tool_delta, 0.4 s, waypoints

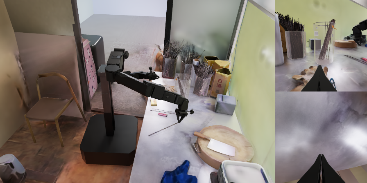R 332 1130 1229, -16 92 -36, 20 -32 -93, 1. L 216 1088 1850, 75 -22 -62, -64 0 -77, 0. Base. Camera 1214, 0 56 83, 100 0 0

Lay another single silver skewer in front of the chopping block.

R503502552500496499499 L500500500 B500500500
